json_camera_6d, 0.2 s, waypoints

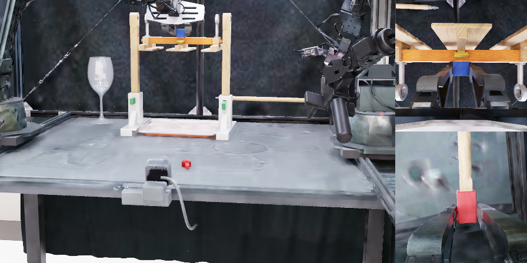R 369 -96 1716, -33 91 26, 25 -18 95, 19. L -45 -274 1602, 14 26 95, -99 -4 15, 24. Camera 321, 1 -98 -19
{"right": {"position": [0.369, -0.096, 1.716], "rotation": [-0.911, -0.377, 0.167, 0.250, -0.184, 0.951], "gripper": 0.019}, "left": {"position": [-0.045, -0.274, 1.602], "rotation": [-0.074, 0.964, -0.254, -0.987, -0.035, 0.155], "gripper": 0.024}}

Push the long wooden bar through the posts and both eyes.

{"right": {"position": [0.379, -0.124, 1.695], "rotation": [-0.910, -0.378, 0.169, 0.255, -0.190, 0.948], "gripper": 0.000}, "left": {"position": [-0.045, -0.274, 1.603], "rotation": [-0.073, 0.964, -0.254, -0.987, -0.034, 0.156], "gripper": 0.000}}
